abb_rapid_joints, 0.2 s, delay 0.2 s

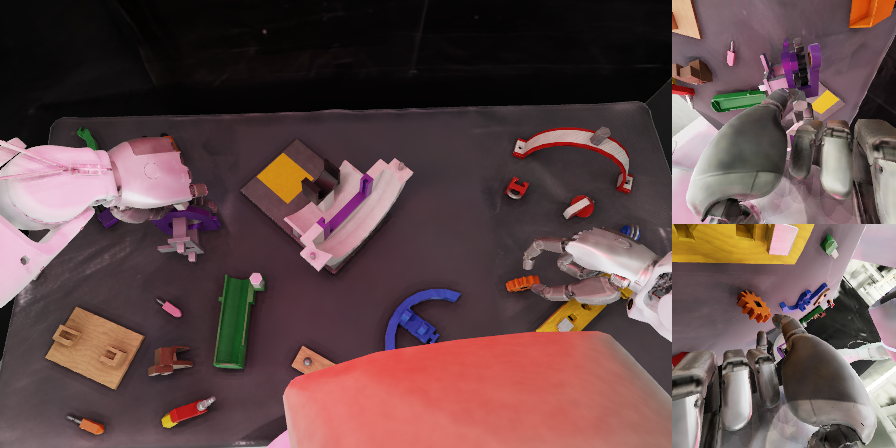R joints 81 -77 -28 96 -83 -14 22, 365 -246 68, -7 58 -81, -99 -13 -1, 25, tips -46 -78 198, -44 -110 198, -25 -78 96, -5 -81 91, 14 -87 81. L joints 100 -69 -25 90 -135 -9 33, 474 303 159, 27 12 -96, 59 -81 6, 17, tips -43 82 193, -44 108 194, -26 76 99, -5 79 94, 13 84 84. Camera 175 75 803, 37 -1 -93, -3 -100 0
T_ROB_R: MoveAbsJ [81.2,-76.9,-28.4,96.4,-82.5,-14.2,21.7], vmax, fine, tool0;
T_ROB_R: g_MoveTo 24.8;
T_ROB_R: Set_thumb [-46.0,-77.6,197.7];
T_ROB_R: Set_index [-44.2,-110.1,197.7];
T_ROB_R: Set_middle [-24.9,-77.7,96.4];
T_ROB_R: Set_ring [-4.7,-80.5,90.7];
T_ROB_R: Set_little [13.5,-87.0,81.4];
T_ROB_L: MoveAbsJ [100.4,-68.6,-25.2,90.2,-134.6,-9.4,32.8], vmax, fine, tool0;
T_ROB_L: g_MoveTo 16.7;
T_ROB_L: Set_thumb [-43.2,81.6,193.4];
T_ROB_L: Set_index [-43.9,107.7,194.2];
T_ROB_L: Set_middle [-26.5,76.1,98.8];
T_ROB_L: Set_ring [-5.4,78.8,93.9];
T_ROB_L: Set_little [13.2,84.3,83.6];

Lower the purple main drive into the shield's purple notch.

T_ROB_R: g_MoveTo 24.6;
T_ROB_R: Set_index [-44.2,-110.2,197.7];
T_ROB_L: MoveAbsJ [110.4,-67.8,-24.6,100.7,-116.1,10.1,24.4], vmax, fine, tool0;
T_ROB_L: g_MoveTo 0.0;
T_ROB_L: Set_thumb [-43.4,81.1,193.6];
